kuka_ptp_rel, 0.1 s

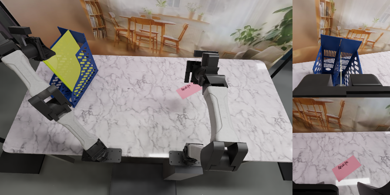R joints -1 72 72 -40 1 0, 341 -231 235, 76 -3 -65, -3 -100 0, 74. L joints 47 121 135 -65 58 34, 415 473 295, 84 -34 -42, -28 -94 20, 5. Camera -150 -1 894, 49 1 -87, 4 -100 1

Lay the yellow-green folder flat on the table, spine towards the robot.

L: PTP_REL {A1 -0.05, A2 -0.16, A3 -0.31, A4 0.20, A5 -0.02, A6 -0.07}
L: GRIP(0.0)
